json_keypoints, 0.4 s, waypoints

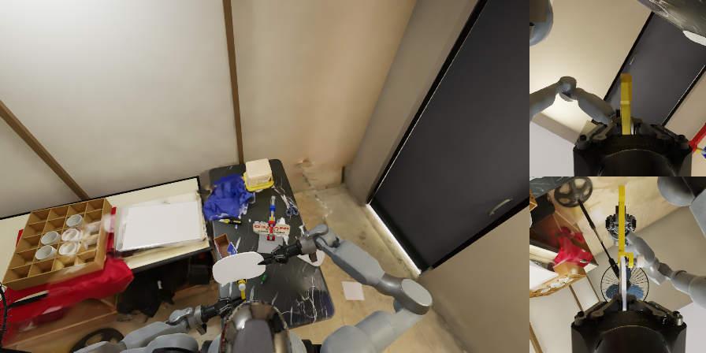R 341 -2 407, -28 93 -22, -87 -15 47, 6. L 244 70 252, 29 -94 20, 86 16 -48, 14. Camera -47 -12 1398, 66 -1 -75, -1 -100 1
{"right": {"points": [375.5, -114.3, 433.6, 352.5, -0.3, 401.1, 330.3, -4.2, 413.2]}, "left": {"points": [209.1, 182.6, 228.4, 258.1, 72.8, 244.0, 228.9, 67.3, 260.2]}}

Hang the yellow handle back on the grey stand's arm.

{"right": {"points": [374.3, -114.6, 430.9, 349.1, -1.0, 399.6, 331.7, -4.0, 409.0]}, "left": {"points": [209.0, 182.6, 228.6, 251.9, 71.7, 247.5, 234.6, 68.4, 257.1]}}
